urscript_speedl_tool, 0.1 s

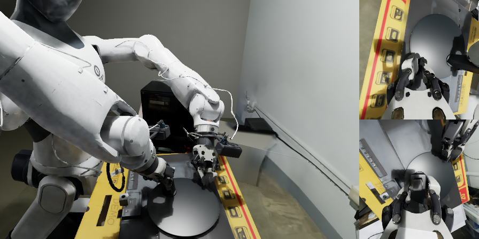R -41 421 455, 31 84 44, 93 -18 -31, 31. L 76 468 491, -6 72 -69, -90 -34 -27, 0. Camera 639, 0 45 89, 100 0 0

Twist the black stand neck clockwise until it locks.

speedl(in_tool([-0.010, -0.003, 0.015, 0.12, 0.05, 0.10]), a=5) # right
rq_move(255) # right
speedl(in_tool([-0.031, -0.006, 0.013, -0.01, -0.05, -0.01]), a=5) # left
rq_move(255) # left
